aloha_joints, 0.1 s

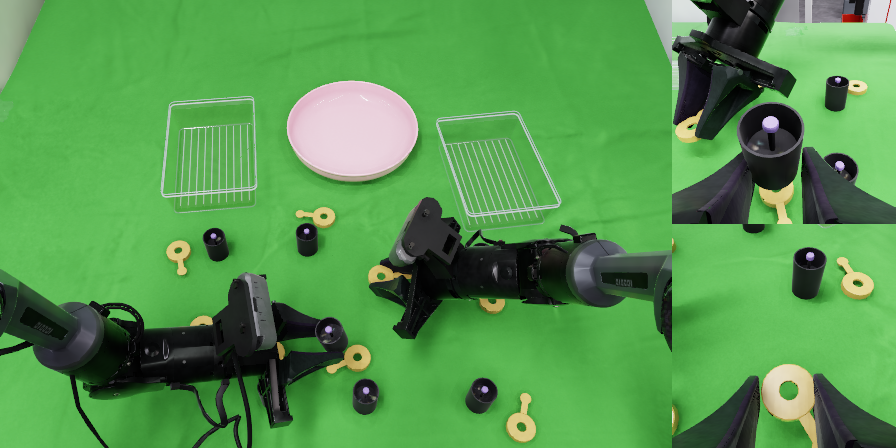R joints 16 119 -57 -82 -36 39, 381 -62 49, 30 71 -64, 93 -37 3, 31. L joints -25 117 -33 50 -65 -6, 272 -2 89, 29 -91 -30, -96 -28 -7, 27. Camera 9 -25 688, 57 4 -82, 6 -100 0
[-0.436, 2.047, -0.581, 0.868, -1.127, -0.098, 0.27, 0.284, 2.078, -0.992, -1.430, -0.635, 0.685, 0.31]

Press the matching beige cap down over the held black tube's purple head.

[-0.436, 2.047, -0.581, 0.868, -1.127, -0.098, 0.13, 0.290, 1.952, -0.984, -1.309, -0.480, 0.568, 0.18]
